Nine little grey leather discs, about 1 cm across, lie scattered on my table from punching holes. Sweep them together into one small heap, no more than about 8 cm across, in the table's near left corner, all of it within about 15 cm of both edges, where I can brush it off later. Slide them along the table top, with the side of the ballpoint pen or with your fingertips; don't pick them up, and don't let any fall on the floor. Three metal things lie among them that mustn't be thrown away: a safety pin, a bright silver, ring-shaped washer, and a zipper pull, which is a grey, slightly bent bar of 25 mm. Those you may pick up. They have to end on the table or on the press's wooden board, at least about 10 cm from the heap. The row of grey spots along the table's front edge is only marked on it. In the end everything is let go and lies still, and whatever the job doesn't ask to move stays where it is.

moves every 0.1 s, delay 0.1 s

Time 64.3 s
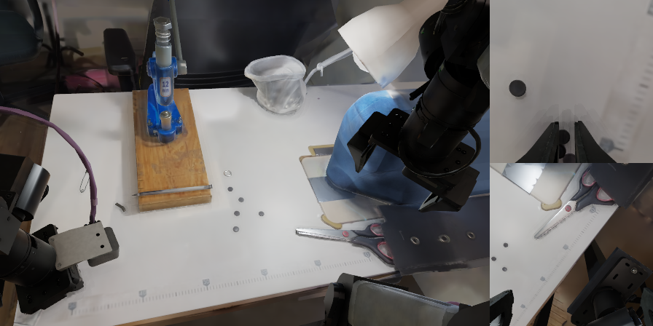C548 R562587320509599511577500436089 L454636303526595515551500414012

L504481514499485501500
L499487513499482501500
L498493512499483501496
L497498510498485500500
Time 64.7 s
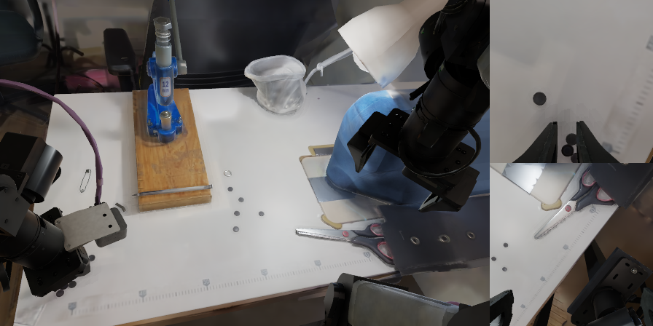C548 R562587320509599511577500436089 L455632307524595519560501420011

L497500510498487500500
L498499512500488501500
L499497514502490501500
L499497514502491501500
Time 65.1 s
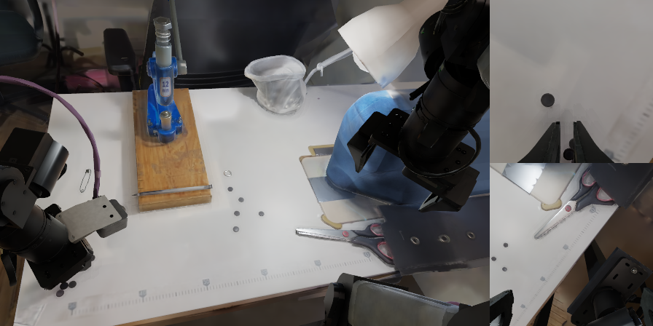C548 R562587320509599511577500436089 L455634309521596518568498426009

L498497514502491500500
L498497512502492500500
L499497509502494500500
L499496507502495501500
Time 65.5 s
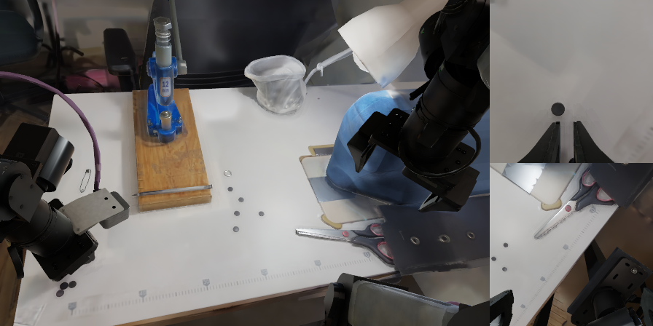C548 R562587320509599511577500436089 L455634312521596519572498431009

L499496505502497501500
L499496504502497501500
L498497504502498501500
L498497504502498501500
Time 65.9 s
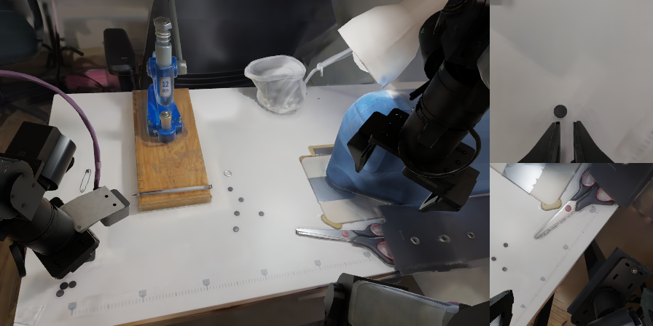C548 R562587320509599511577500436089 L455634312520596519573498432009

L499497504
L499497503
L500497502
L500498501
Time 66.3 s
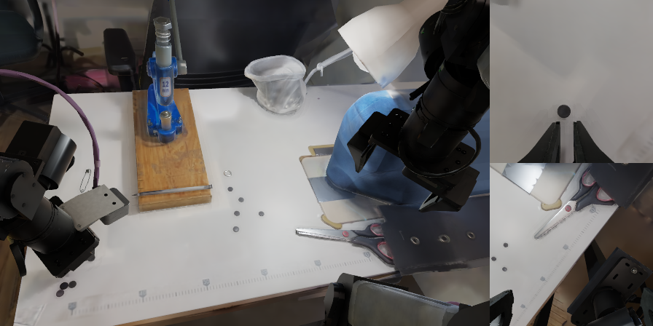C548 R562587320509599511577500436089 L455633313519596520574499433009

L500498501
hold
hold
hold
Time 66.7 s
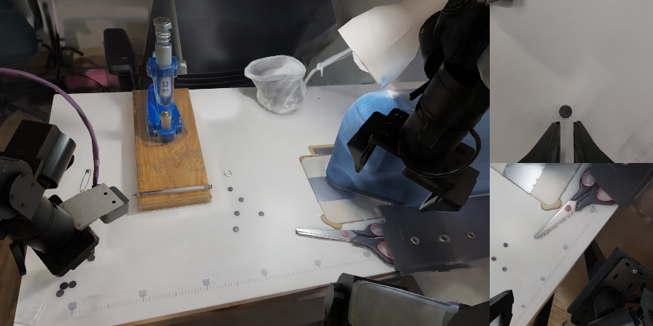C548 R562587320509599511577500436089 L455633313519596521574500433009

hold
L506504508500499499500
L512508516500497499500
L513514518
L510519515
L504517509
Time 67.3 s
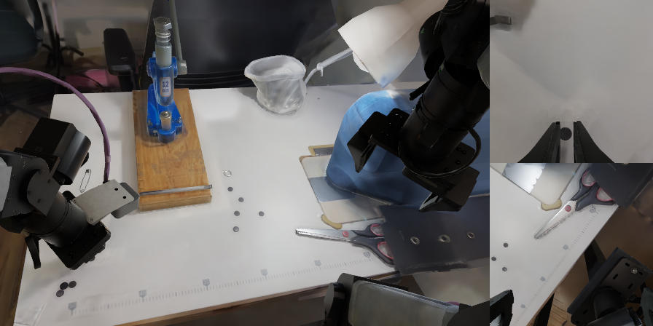C548 R562587320509599511577500436089 L459636317519596521575500433009

L501515505
L500512502
L500513498
L499512495
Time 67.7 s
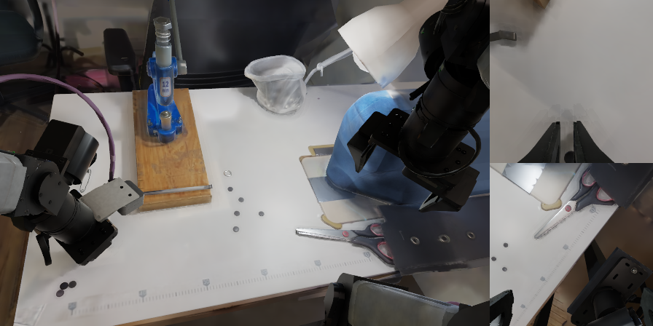C548 R562587320509599511577500436089 L459637320520595524576501435009

L499512493497500501500
L498511491496500501500
L498511490496500501500
L496512487496500501500
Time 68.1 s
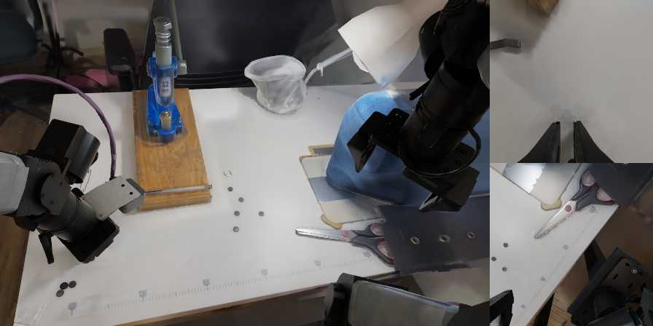C548 R562587320509599511577500436089 L460637321520595525576502435009

L494512485496500501500
L490511482496500501500
L488508482497500501500
L485506479
